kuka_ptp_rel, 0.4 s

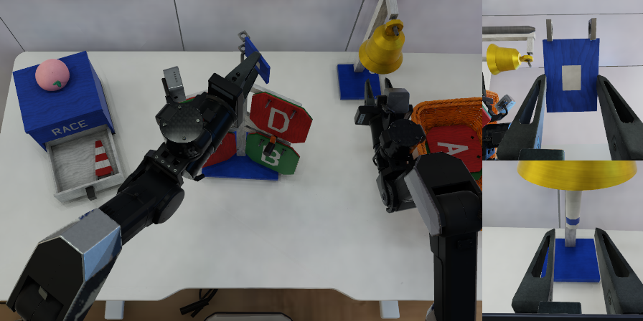R joints 9 142 -54 -82 -7 1, 557 -267 137, 100 2 -7, 2 -100 0, 36. L joints -37 115 -81 -34 3 -90, 449 1 382, 83 -56 1, -2 0 100, 45. Camera 39 25 1035, 36 0 -93, -1 -100 0

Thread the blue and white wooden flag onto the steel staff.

R: GRIP(36.2)
L: GRIP(0.5)
